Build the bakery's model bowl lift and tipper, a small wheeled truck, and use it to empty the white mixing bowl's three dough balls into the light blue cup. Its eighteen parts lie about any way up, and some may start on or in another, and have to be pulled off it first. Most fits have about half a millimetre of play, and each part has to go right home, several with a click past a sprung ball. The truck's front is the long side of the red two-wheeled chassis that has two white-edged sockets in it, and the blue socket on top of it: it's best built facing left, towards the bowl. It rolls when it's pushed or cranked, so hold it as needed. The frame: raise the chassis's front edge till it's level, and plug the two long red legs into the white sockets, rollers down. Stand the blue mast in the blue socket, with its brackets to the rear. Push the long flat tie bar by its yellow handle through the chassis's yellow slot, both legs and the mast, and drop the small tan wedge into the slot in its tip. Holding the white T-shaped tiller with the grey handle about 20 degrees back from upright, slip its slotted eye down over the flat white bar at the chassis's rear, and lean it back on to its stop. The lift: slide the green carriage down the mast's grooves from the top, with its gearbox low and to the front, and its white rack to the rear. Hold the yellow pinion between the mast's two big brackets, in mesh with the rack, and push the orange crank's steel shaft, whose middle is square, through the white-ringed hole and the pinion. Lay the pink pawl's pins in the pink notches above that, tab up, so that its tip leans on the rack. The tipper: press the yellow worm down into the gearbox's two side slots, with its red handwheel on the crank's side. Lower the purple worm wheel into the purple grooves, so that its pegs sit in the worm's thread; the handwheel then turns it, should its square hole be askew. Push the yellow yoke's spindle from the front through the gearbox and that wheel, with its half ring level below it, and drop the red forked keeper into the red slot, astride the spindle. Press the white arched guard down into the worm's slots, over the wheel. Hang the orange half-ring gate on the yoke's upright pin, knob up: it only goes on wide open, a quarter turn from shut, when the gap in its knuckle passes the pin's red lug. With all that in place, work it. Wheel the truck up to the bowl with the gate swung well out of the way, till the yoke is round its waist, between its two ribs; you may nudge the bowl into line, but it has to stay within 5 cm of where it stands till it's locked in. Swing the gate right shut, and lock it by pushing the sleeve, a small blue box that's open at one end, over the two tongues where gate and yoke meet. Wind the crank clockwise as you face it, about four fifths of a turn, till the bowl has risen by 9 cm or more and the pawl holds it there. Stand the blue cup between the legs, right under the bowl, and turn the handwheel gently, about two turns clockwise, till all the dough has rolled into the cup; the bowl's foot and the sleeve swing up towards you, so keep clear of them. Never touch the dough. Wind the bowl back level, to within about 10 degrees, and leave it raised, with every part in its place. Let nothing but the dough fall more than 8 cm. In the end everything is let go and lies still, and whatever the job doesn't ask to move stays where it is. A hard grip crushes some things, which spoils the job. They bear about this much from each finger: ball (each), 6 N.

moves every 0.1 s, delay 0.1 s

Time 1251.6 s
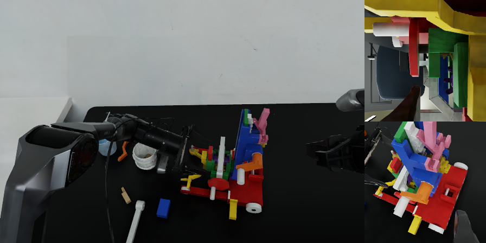C548 R553587307476577560597513522035 L510635340589542484518498598096

R460507515494494501500 L465461501513504502460
R460507515495495501500 L466465497513505503460
R460507515496496500500 L467468494513506504460
R460508515497496500500 L468471494512505505474
R460509515498496500500 L469474494512505506487
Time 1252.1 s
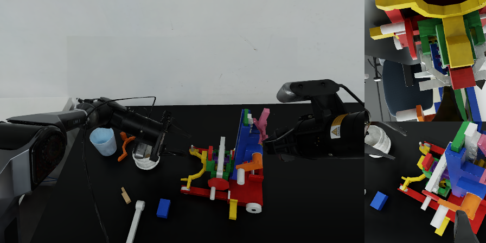C548 R536591312471582549594517529035 L496624342585551491521481596044

R460510514498496500500 L469476493512504506500
R459511513499496499500 L470478492512504507500
R459512512499496499500 L471480492512503507500
R460513511500496499500 L471482493512502508500
R460514509500497499500 L471484494513502508500
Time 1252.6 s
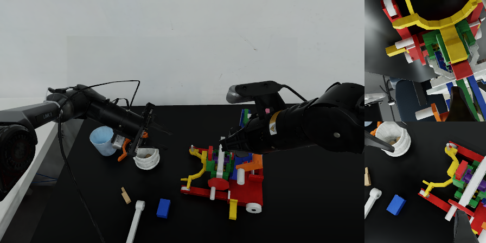C548 R520597317469585543593517534035 L484618341579561496529468590037

R460515508500497499500 L471485495513502509500
R460516508501497499500 L471485495513501509500
R460517506501496499500 L471486495512501510500
R461518505501496499500 L471486495512501510500
R461518504501496499500 L471487495512501510500
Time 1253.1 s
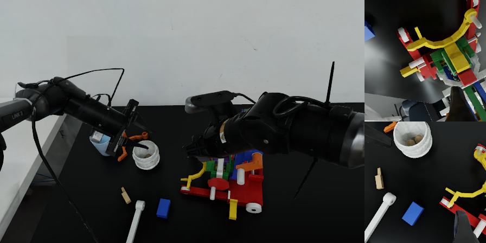C548 R503605320469586540591515538035 L472614340570571505537458583037

R461519502502496498500 L471488494512502510500
R462520501502496498500 L471488494512502511500
R462520500502496498500 L472488494512502511500
R463522499502496499500 L472487493512501511500
R464522498502496499500 L471487493512501511500
